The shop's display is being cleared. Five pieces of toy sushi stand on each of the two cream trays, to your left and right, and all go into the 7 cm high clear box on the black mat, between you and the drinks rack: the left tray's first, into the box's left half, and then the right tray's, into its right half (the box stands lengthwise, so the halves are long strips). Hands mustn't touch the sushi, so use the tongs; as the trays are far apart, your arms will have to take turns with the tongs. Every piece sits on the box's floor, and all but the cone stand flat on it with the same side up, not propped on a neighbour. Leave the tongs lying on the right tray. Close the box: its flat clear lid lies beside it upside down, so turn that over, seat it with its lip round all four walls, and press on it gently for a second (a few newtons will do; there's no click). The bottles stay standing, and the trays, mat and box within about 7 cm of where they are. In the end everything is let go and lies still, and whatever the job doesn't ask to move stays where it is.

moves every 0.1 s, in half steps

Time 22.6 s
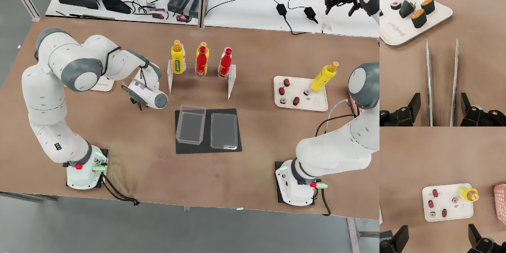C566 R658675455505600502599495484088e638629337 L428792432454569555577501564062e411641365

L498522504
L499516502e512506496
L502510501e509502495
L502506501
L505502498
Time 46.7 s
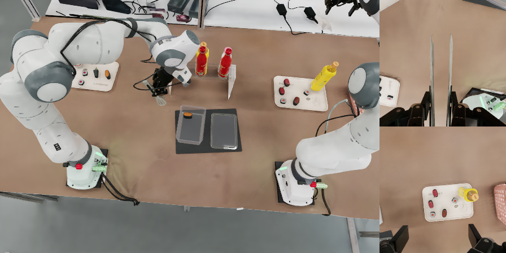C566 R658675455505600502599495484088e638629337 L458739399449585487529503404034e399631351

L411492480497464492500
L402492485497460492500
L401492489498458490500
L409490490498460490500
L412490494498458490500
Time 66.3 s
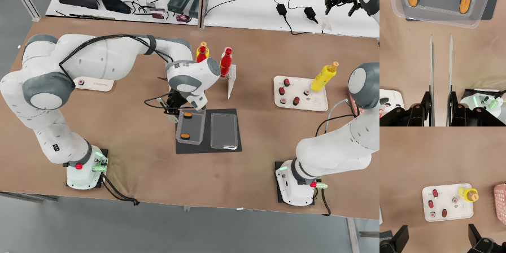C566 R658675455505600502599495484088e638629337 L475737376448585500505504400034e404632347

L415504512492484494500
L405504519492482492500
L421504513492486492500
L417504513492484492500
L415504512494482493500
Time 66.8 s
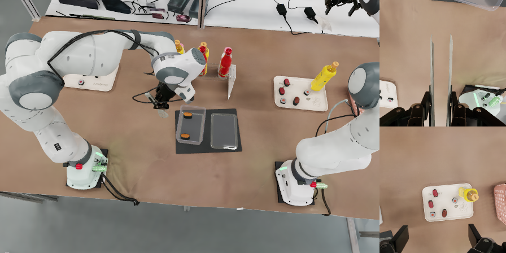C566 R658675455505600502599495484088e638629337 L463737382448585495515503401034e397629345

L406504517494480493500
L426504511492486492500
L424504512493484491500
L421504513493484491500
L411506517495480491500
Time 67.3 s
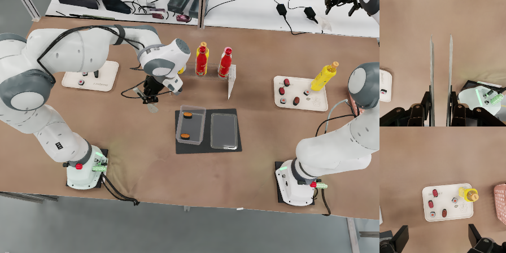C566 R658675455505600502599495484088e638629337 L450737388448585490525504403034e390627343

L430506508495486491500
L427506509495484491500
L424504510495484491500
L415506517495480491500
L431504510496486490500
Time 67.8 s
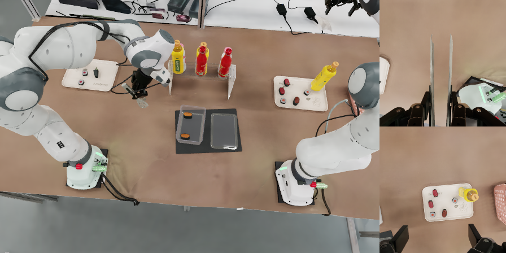C566 R658675455505600502599495484088e638629337 L435738395450585482538503408034e384626341

L427506513496486490500
L425504514498484490500
L415504521497482492500
L434504514497488492500
L430506518499488493500
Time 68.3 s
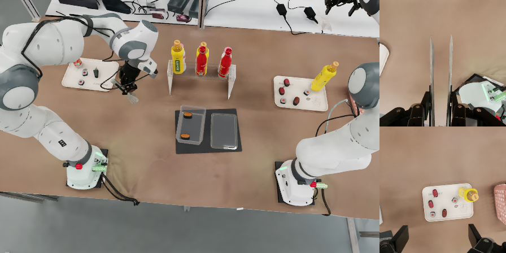C566 R658675455505600502599495484088e638629337 L423738401454585475549501413034e380626340

L424506521500486494500
L413506527500484494500
L430504518500490494500
L426504521500488494500
L425504523502488494500
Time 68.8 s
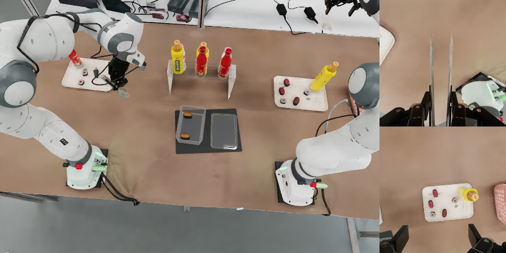C566 R658675455505600502599495484088e638629337 L411739407458585470559501419034e377625340

L416504530502486494500
L433504520500490494500
L431504521500488494500
L428504522502488494500
L419504529502486496500
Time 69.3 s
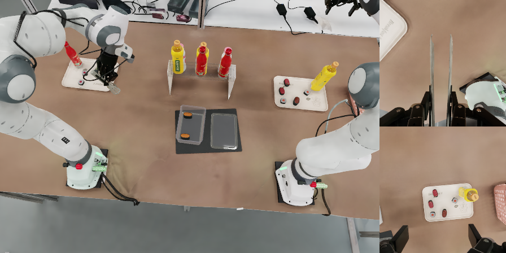C566 R658675455505600502599495484088e638629337 L398739413461586466568501426034e375625341

L436504519500490496500
L434504523500488494500
L432504528500488496500
L423504539502484496500
L441504532500490496500
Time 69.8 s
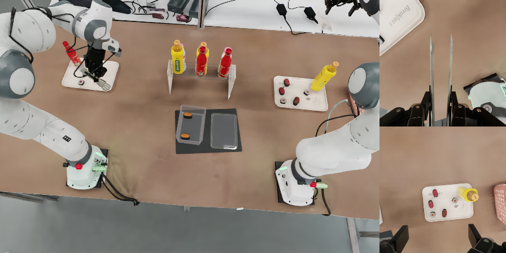C566 R658675455505600502599495484088e638629337 L384739418466586463576502435034e373626342

L439504537500488496500
L435508542499488497500
L425510549498484499500
L442510541496490498500
L439512544496488498500
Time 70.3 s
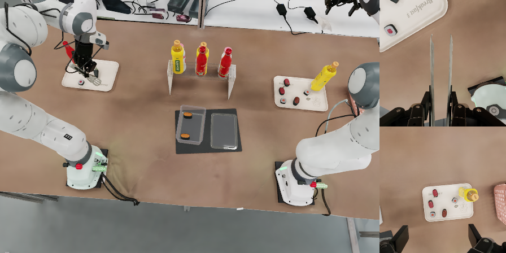C566 R658675455505600502599495484088e638629337 L372739424471587460582501443034e372626345

L435512547496488498500
L424512553496484498500
L441510543496490498500
L436512545497488497505
L435512547497486497505
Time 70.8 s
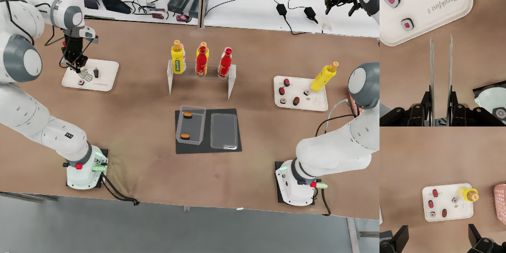C566 R658675455505600502599495484088e638629337 L360739431475587457588502452036e373627352

L429512551497484497505
L423520555497482497500
L423530555498480495500
L436534549496482494500
L451546545497486492500
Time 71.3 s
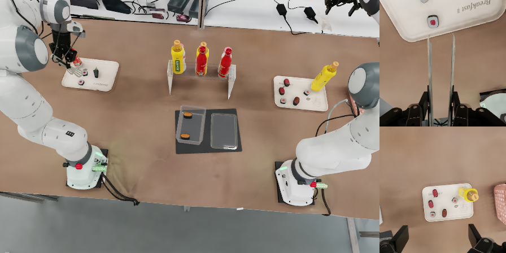C566 R658675455505600502599495484088e638629337 L346741438478586455593504462039e373630361

L464552539497488492500
L475552533499490491500
L482548527499492491500
L490536520499496491500
L496532516499498491500
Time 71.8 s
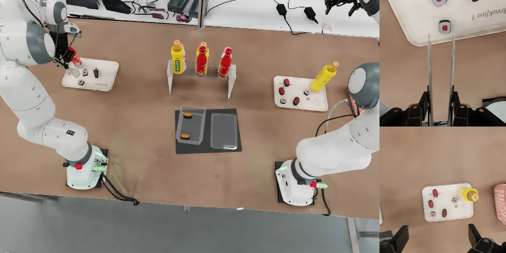C566 R658675455505600502599495484088e638629337 L339748443481586453595504468039e374634370

L501530513499498491500
L504530510499498491500
L502532510499498491500e490510520
L502534510499498491500e490510520
L502534510499498491500
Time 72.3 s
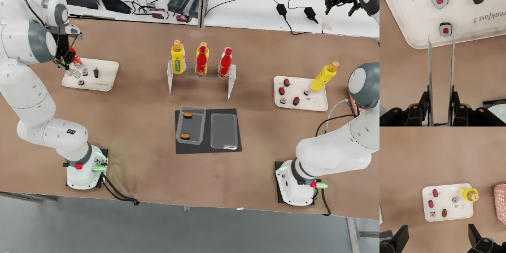C566 R658675455505600502599495484088e638629337 L339752443481586452595503469039e373635372

L501530507501498492500
L505524509501500492500
L508518508501500492500
L508514506501500492500
L509512504501500492500
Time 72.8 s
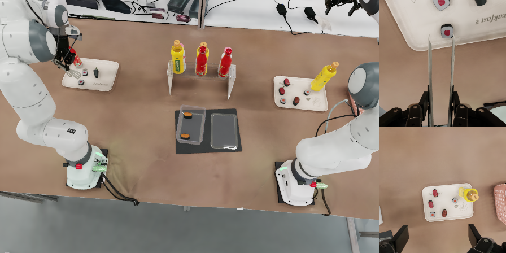C566 R658675455505600502599495484088e638629337 L338753444482586452595503469039e373635373

L509512504501500492500
L507512503499500493500
L504510502
L502506501
L501502503
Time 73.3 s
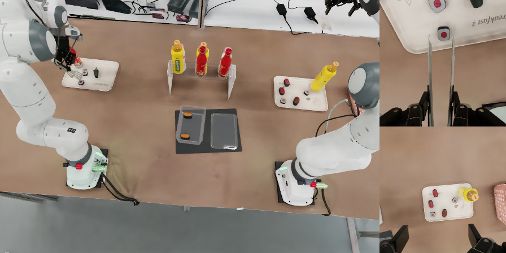C566 R658675455505600502599495484088e638629337 L339755444484586452595500469039e372636374

hold
hold
hold
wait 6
L503512497
L505524498500498500500
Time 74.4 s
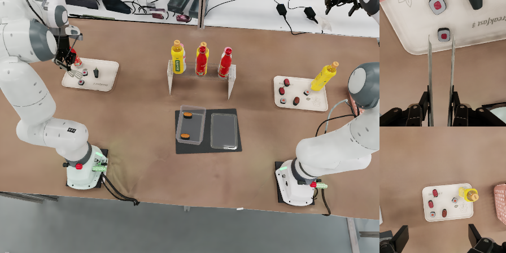C566 R658675455505600502599495484088e638629337 L339755445484586452595500469039e372636375

L507536499
L509544499500496500500
L508548501
L506546502
L504542502
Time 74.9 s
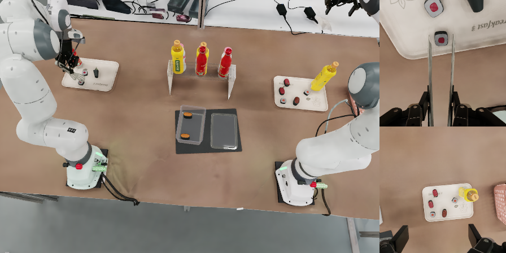C566 R658675455505600502599495484088e638629337 L340762445486586451595499470039e373638378

L502538501
L502534501
L503534499
L503526499
L503518499
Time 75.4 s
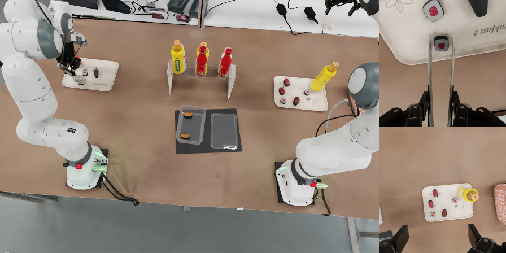C566 R658675455505600502599495484088e638629337 L340766445485586450595499470039e373640381

L503512497506496502500
L503508497506496502500
L503508497506496502500
L502506496
L502506494504496502461
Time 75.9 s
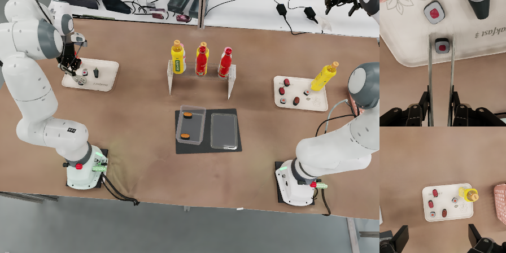C566 R658675455505600502599495484088e638629337 L340767445485586451595500470039e373640381

L503502493502498501461
L502498494502498501462
L502498494502500501469
L502498496503500499469
L502498496501500498469
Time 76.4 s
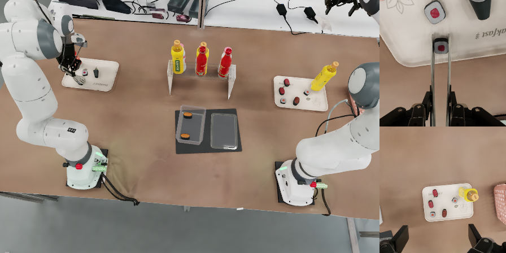C566 R658675455505600502599495484088e638629337 L340768445485587452596500471031e373640381

L502496496
L501496498
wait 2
L500472500
L500448500
L500416500
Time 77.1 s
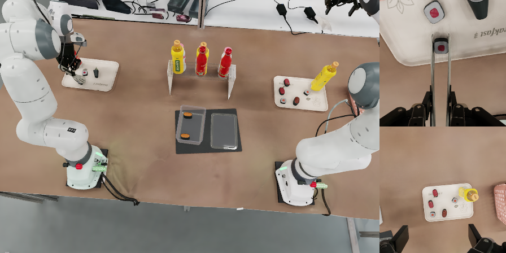C566 R658675455505600502599495484088e638629337 L341766445486587453596500472031e373639378

L499390497
L502376496497504501490
L503370497497506503490
L521374485496514505490
L538382477496520505490
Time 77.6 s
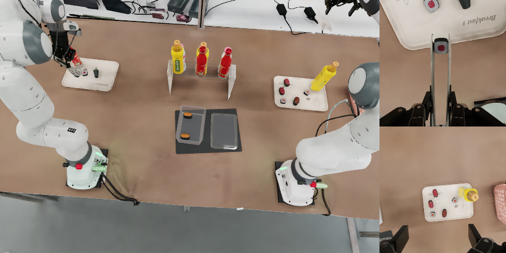C566 R658675455505600502599495484088e638629337 L344745443488588454596498471031e372633368

L558412465496524505490
L568438457496528505490
L566464450495528507490
L566480445497528507490
L567488443497526507490
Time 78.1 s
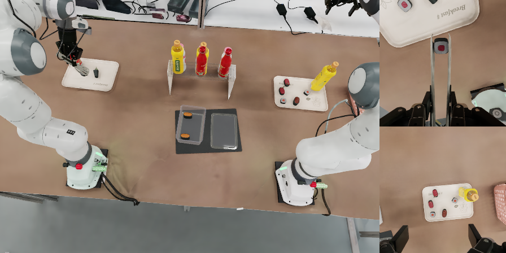C566 R658675455505600502599495484088e638629337 L357736437482588455591498458031e373629357

L569492444497526507490
L570492447500526506490
L571494449501526507490
L569492453501526507490
L570494456503528508490
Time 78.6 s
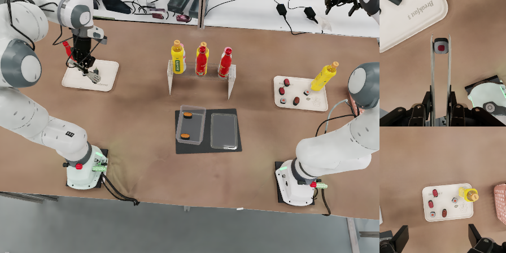C566 R658675455505600502599495484088e638629337 L375736426474587457583497444031e374626347

L571494458504528506490
L573494461504528506490
L547494476504520506490
L550494479505520504490
L554496479503520503490
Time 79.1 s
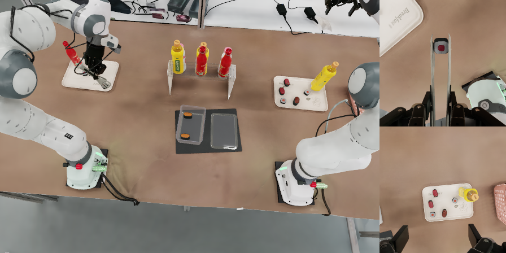C566 R658675455505600502599495484088e638629337 L388736418467587462574498433031e375625342

L569496475503522503490
L554496479503518503490
L563496479504518502490
L569496475503518499490
L581494471503522499490
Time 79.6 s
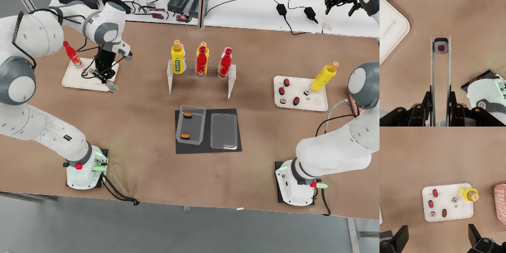C566 R658675455505600502599495484088e638629337 L399736413461586467564500424031e376625339

L564494477503516499490
L570494477503516499490
L575496475501516498490
L586496471499520497490
L569496479501516498490
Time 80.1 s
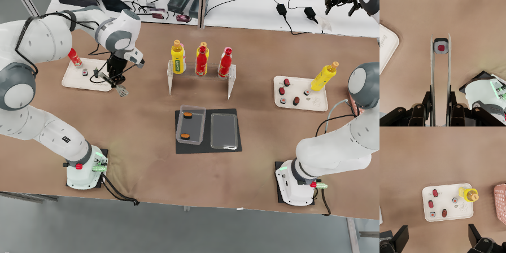C566 R658675455505600502599495484088e638629337 L412736408457586473554501416031e377625338

L575496481501516498490
L581496482499516497490
L595496479499520497490
L579496487498514499490
L587496488498516499490
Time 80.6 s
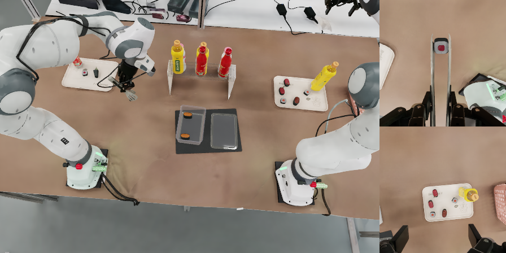C566 R658675455505600502599495484088e638629337 L423736402455587480544502410031e379625337

L593500491496516500490
L607502488496520500490
L589504494495514502490
L594506492495516502490
L599506491495516502490
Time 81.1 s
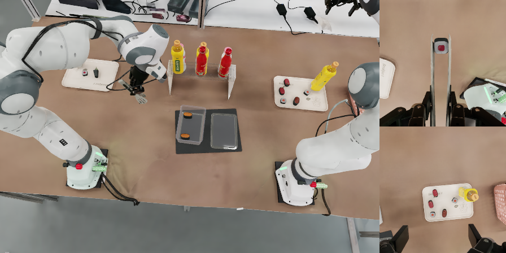C566 R658675455505600502599495484088e638629337 L435736398454587485534502406031e382626338

L609504489495520502490
L592502493495514502490
L594502493494516504490
L596502492494516504490
L605502492496520505490
